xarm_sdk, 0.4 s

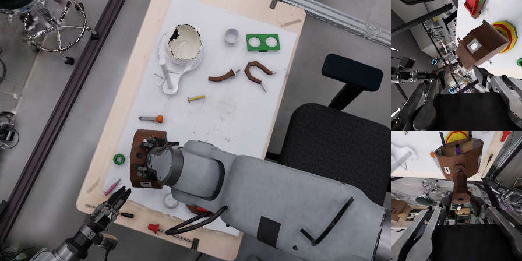R 527 -176 322, 47 22 -85, -43 90 0, 44. L 511 -72 234, 1 -97 -26, 38 24 -89, 56. Camera 399 -233 1037, 8 -11 -99, -78 -62 1
right.set_servo_cartesian([526.7, -175.6, 322.1, -180.0, 31.3, -154.6])
right.set_gripper_position(372)
left.set_servo_cartesian([511.0, -72.5, 234.1, -106.1, 21.7, 174.6])
left.set_gripper_position(471)

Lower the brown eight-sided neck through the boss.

right.set_servo_cartesian([526.8, -174.3, 319.3, -180.0, 31.4, -154.6])
right.set_gripper_position(0)
left.set_servo_cartesian([510.9, -72.5, 234.0, -106.1, 21.7, 174.7])
left.set_gripper_position(475)
